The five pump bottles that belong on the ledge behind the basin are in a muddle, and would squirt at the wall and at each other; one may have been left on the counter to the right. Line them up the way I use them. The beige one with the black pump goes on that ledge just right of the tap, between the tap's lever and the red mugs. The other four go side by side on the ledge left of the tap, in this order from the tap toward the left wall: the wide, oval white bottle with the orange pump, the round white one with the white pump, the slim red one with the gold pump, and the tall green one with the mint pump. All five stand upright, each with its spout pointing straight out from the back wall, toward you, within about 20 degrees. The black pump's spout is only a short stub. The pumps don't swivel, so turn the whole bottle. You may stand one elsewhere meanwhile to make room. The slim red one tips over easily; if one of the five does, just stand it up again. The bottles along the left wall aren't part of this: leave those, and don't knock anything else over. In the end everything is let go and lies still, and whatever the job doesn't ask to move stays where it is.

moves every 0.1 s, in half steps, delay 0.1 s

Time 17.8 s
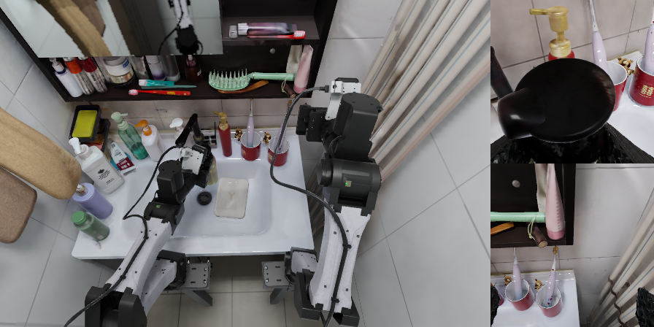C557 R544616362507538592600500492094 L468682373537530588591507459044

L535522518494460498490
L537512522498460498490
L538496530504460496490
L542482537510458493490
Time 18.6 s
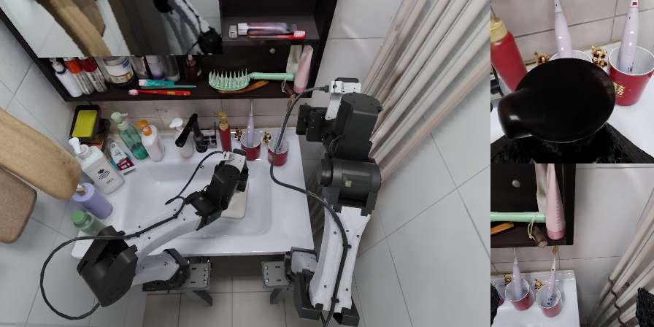C557 R544616362507538592600500492094 L496690373524540589596507471044

L552486537510464493490
L552490537510464495490
L552494535510464497490
L552500533508466498490
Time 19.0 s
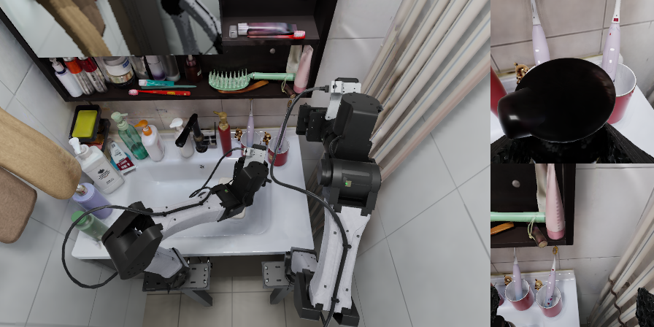C557 R544616362507538592600500492094 L508688376519538591597505477044

L552508531506466500490
L544514527504468504490
L543526525502470508490
L535534522499470510490
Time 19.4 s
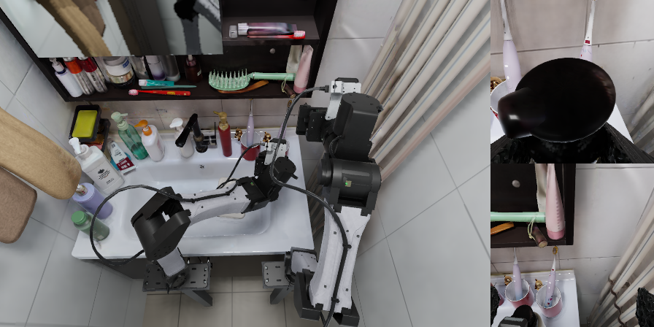C557 R544616362507538592600500492094 L522686380515535592599500483044

L527536522499472510490
L517538517499474512490
L507538514501476512490
L501536514501476514490
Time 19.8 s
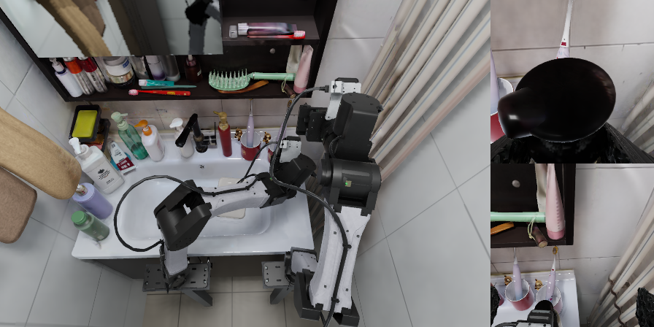C557 R544616362507538592600500492094 L532687382512536592599498487044

L495536514501478514490
L489534513503478514490
L485534511503480514490
L487534511503480514490
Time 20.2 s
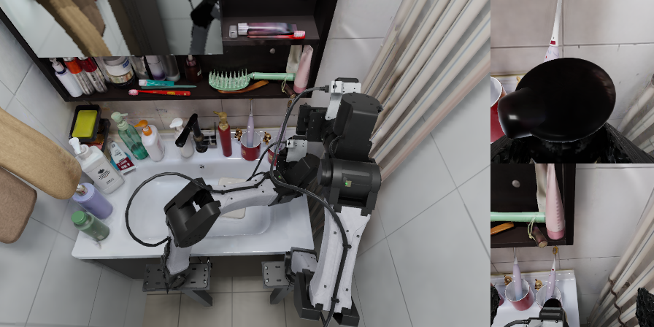C557 R544616362507538592600500492094 L536688383511537592599498489044

L489534513503480514490
L491534513503480514490
L487534511503480516490
L481532509503482516490
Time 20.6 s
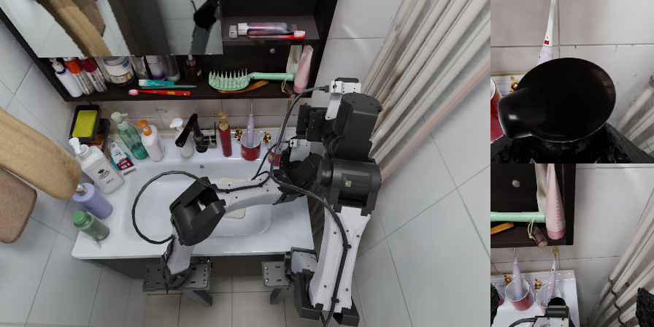C557 R544616362507538592600500492094 L539688383510537592600497490044

L475532509503482516490
L473532508503482516490
L473530508505482516490
L473530508505482514490
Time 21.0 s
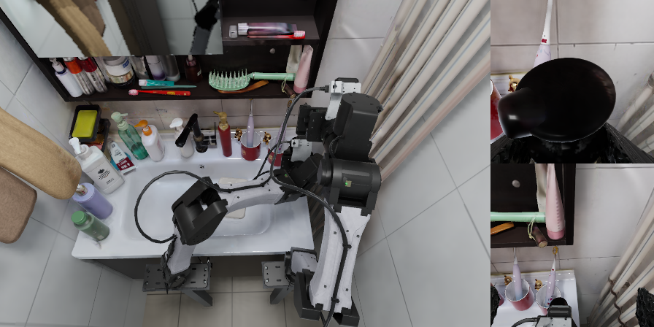C557 R544616362507538592600500492094 L540689383509537592600498491044

L476526507505484514490
L478516505503486510490
L482504503504490506490
L486496503504494504490
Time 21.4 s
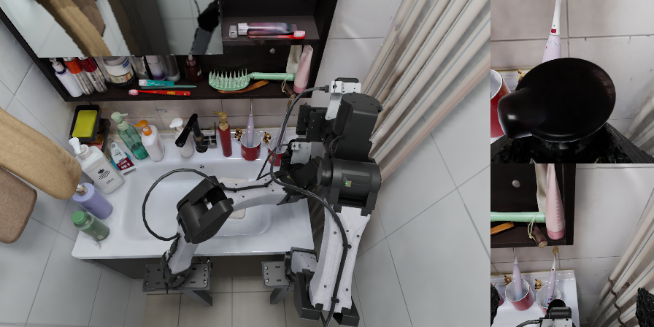C557 R544616362507538592600500492094 L537693384502537593600504496044

L494494502
L496496502
L500498500
hold
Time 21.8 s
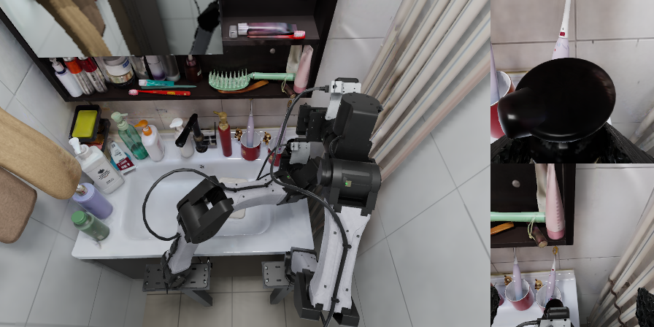C557 R544616362507538592600500492094 L536692384499536593600505499044

hold
L508502498498504498490
L516504497496508494490
L514508497496508494490
L514512497496508496490
L514516497496508496490
L512520499496506496490
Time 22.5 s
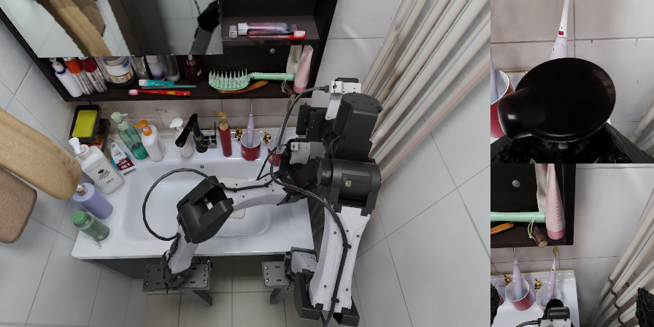C557 R544616362507538592600500492094 L536692384500536593600504498044

L512522499498506496490
L512526499498506496490
L510532499496506496490
L508536496496506500490
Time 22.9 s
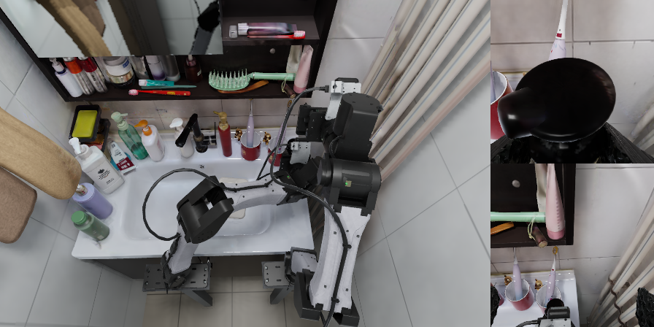C557 R544616362507538592600500492094 L537692384501535594600503498044

L508536496496506500490
L508532496496506500490
L508528496496506500490
L508526496496506500490
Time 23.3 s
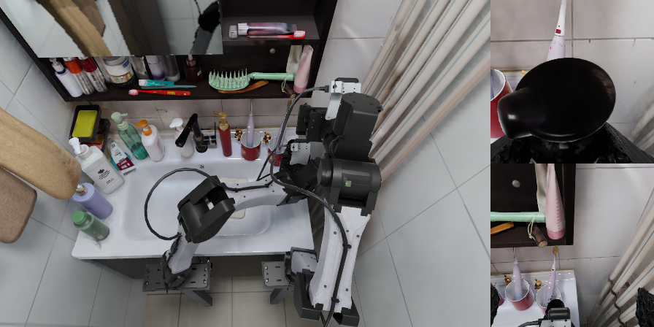C557 R544616362507538592600500492094 L537693384501535593600503498044

L506526496496506500490
L506524496496506500490
L506516496
L504506498
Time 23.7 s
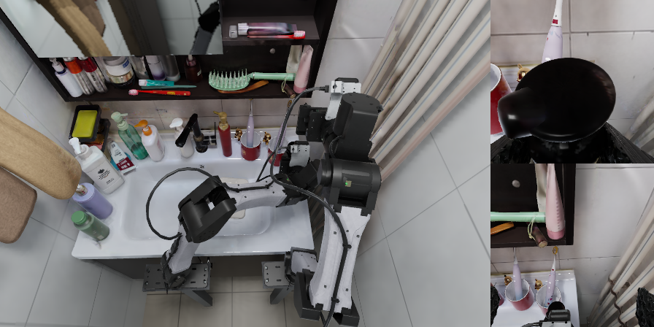C557 R544616362507538592600500492094 L537696384502537593600503496044

L502500500
hold
hold
hold
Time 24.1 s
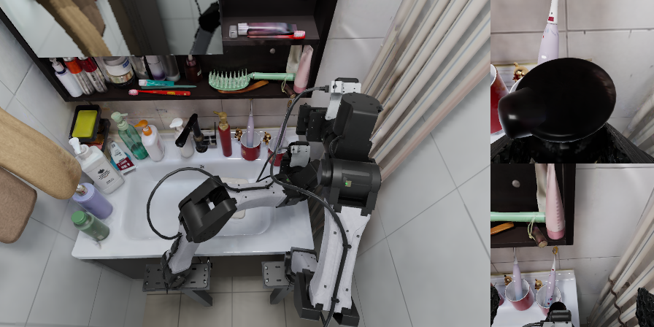C557 R544616362507538592600500492094 L538697384504537593600502495043

hold
L498500500500500500531
L500500500500500500531
L498502500498500502519
L494506498
